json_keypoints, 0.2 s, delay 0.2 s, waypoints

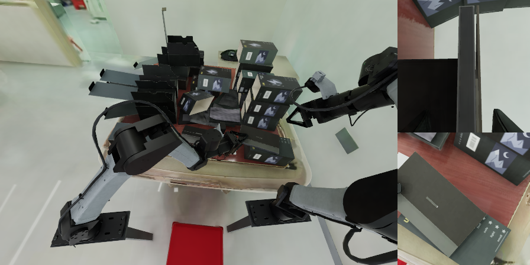R 237 -381 242, 49 19 -85, 32 -95 -2, 98. L 272 -241 70, 34 -94 -9, -2 -10 99, 42. Camera -68 0 567, 61 -8 -79, -8 -100 4
{"right": {"points": [178.8, -403.4, 344.0, 218.2, -325.3, 243.0, 256.4, -436.5, 240.3]}, "left": {"points": [231.0, -128.4, 80.2, 270.9, -243.8, 100.8, 272.2, -237.8, 39.3]}}

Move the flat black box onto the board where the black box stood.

{"right": {"points": [177.7, -404.4, 351.9, 219.3, -325.4, 252.3, 259.3, -436.7, 251.0]}, "left": {"points": [227.5, -134.5, 81.5, 268.5, -248.9, 96.0, 269.6, -244.4, 48.1]}}
